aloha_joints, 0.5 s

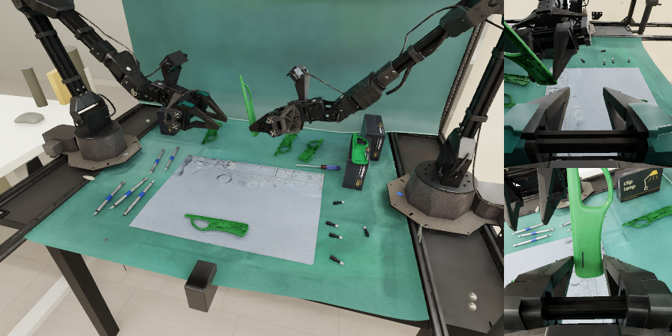R joints -6 -1 49 -2 -30 14, 40 -16 154, 7 95 -31, 97 -14 -21, 34. L joints -2 -15 59 3 -29 -5, -27 68 186, -7 -96 -26, -100 6 5, 40. Camera -630 -188 493, 79 22 -57, 27 -96 -1
[-0.040, -0.265, 1.030, 0.047, -0.507, -0.094, 0.62, -0.099, -0.010, 0.857, -0.034, -0.527, 0.247, 0.53]

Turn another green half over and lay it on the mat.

[0.050, -0.230, 1.076, 0.058, -0.779, -0.045, 0.61, -0.035, 0.053, 0.894, -0.044, -0.856, 0.027, 0.37]
